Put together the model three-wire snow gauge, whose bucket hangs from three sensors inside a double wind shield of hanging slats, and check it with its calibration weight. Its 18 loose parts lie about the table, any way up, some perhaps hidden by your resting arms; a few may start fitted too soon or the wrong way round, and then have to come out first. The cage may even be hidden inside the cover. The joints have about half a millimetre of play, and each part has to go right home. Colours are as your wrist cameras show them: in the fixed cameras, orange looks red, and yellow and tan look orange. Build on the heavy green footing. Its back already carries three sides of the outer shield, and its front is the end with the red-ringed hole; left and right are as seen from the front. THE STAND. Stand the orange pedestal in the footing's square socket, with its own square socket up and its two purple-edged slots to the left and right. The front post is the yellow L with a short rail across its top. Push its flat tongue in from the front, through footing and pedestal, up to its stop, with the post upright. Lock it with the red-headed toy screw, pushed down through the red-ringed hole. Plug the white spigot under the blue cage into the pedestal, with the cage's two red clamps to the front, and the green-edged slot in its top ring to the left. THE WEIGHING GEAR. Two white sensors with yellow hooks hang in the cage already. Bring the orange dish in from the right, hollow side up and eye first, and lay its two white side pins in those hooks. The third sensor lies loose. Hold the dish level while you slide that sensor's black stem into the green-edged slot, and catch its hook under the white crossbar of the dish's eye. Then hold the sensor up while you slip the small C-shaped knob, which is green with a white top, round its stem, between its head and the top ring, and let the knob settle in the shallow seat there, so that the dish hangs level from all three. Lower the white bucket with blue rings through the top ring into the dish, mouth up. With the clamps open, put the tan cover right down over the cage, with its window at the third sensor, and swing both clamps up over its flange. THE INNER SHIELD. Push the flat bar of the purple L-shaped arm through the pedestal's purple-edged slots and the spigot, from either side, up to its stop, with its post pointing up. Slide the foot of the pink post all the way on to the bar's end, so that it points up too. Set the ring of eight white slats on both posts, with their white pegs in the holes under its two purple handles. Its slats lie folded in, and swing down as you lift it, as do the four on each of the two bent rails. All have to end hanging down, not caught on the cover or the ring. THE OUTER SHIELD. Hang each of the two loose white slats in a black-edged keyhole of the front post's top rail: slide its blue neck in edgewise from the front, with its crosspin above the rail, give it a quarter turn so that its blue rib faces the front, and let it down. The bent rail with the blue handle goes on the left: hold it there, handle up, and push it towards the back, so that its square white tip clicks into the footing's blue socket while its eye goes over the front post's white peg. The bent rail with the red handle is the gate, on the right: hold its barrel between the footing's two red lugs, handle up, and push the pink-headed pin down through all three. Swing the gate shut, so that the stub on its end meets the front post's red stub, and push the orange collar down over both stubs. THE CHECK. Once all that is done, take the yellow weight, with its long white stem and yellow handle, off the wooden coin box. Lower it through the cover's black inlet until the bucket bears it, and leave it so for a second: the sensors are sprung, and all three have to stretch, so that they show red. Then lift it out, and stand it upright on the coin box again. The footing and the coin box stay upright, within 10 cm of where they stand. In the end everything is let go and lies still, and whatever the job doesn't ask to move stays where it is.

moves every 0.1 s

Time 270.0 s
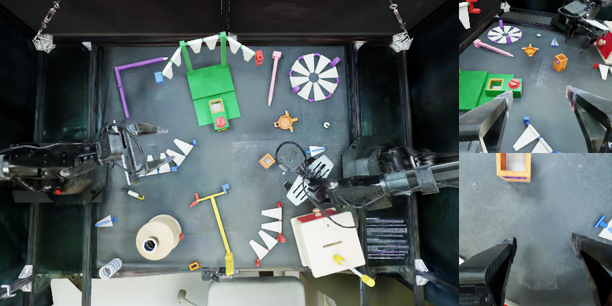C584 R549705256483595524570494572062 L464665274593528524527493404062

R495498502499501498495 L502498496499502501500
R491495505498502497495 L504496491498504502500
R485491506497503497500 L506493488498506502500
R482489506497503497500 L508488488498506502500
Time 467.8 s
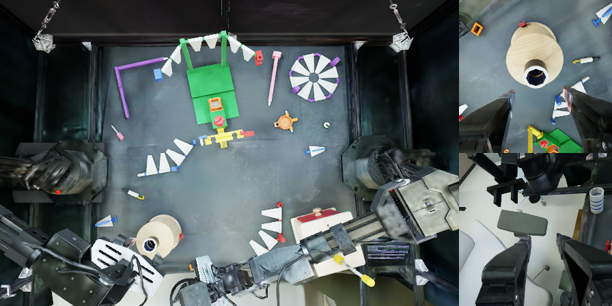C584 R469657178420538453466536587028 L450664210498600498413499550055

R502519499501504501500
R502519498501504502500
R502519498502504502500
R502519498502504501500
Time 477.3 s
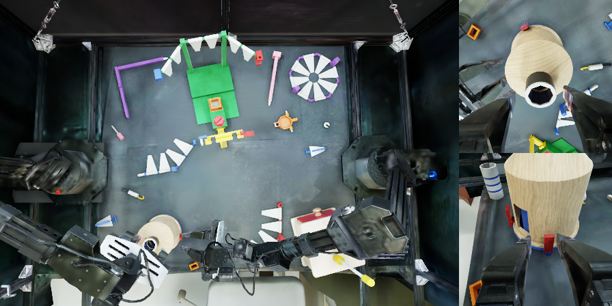C584 R465700206404525514514500599028 L451674209500600497413501549055

R496510506 L498509500
R497510506 L498507500
R497508506 L498507500
R497509506 L498506500
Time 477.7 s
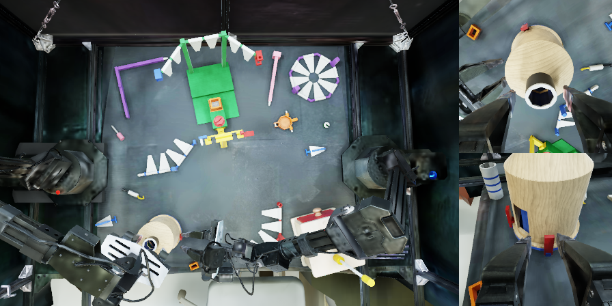C584 R464700206404525514514500599028 L451675209500600497413501549055

R497509506 L498506500
R498506505 L498504500
R499503503 L499502499
hold
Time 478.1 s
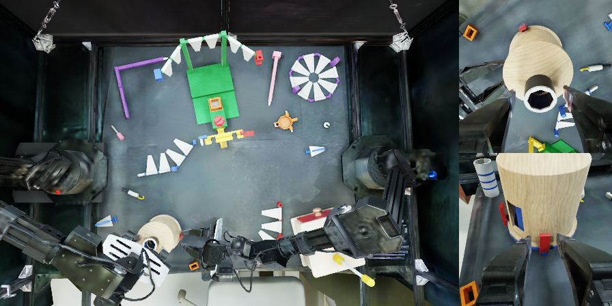C584 R464702207405526515515499599028 L451676209499600498413500549055

hold
hold
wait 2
L500500500501500500460
L500500500501500500460
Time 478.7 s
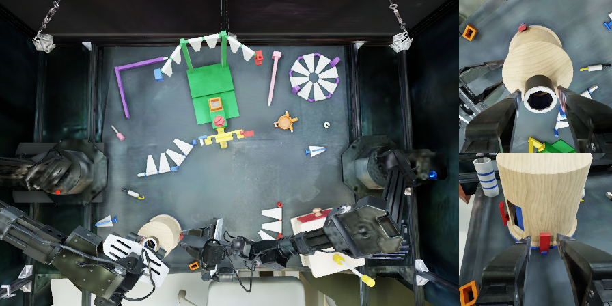C584 R464702207405526515515499599028 L450677210498600499413499550039

L499500500501500500460
L500500500500500500465
L500500500500500500465
L500500500500500500465
hold
hold
hold
hold
hold
R500501501
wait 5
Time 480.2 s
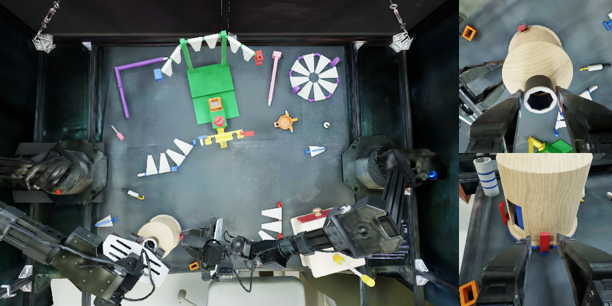C584 R464702207405526515515499599028 L450677209498600499413499550036

R499500500500501500482
R500500501500501500482
R500500501500501500491
hold
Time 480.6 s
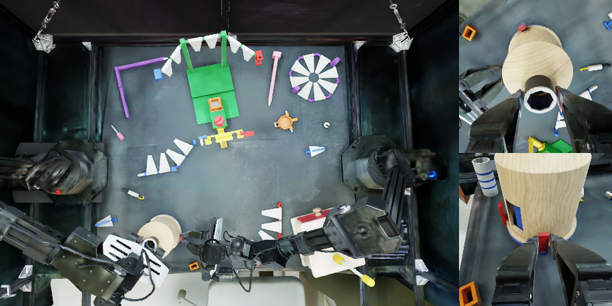C584 R464702208405526515516499599012 L450677209498600499413499550036

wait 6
R501500500
R503500500
R505500500
R506501500
R505500500
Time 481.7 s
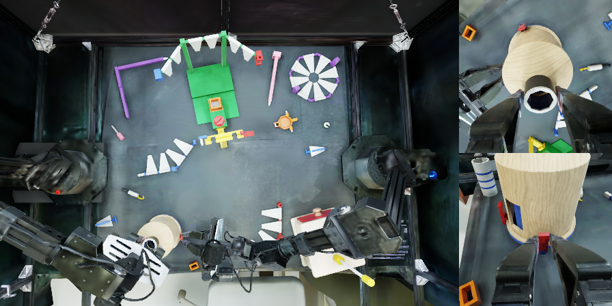C584 R464702208405525516516498599012 L450677209498600499413499550036

R506501500
R507501500
R508502499
R508502500
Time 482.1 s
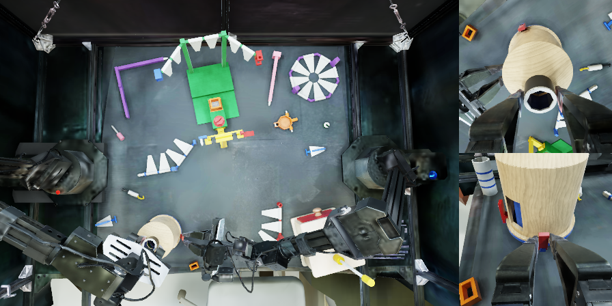C584 R465703207404525516516498599012 L450677209498600499413499550036

R507502500
R506502500
R507504499
R508504500
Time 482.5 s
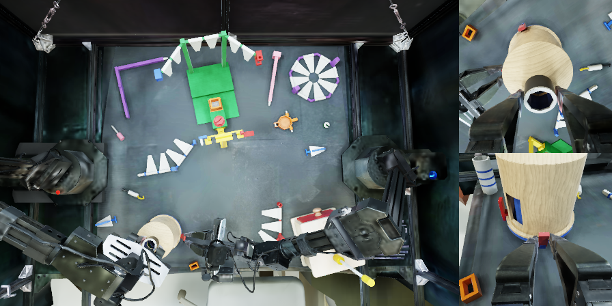C584 R466703207404525516516498599012 L450677209498600499413499550036

R508505499
R507504500
R507505500
R507505499
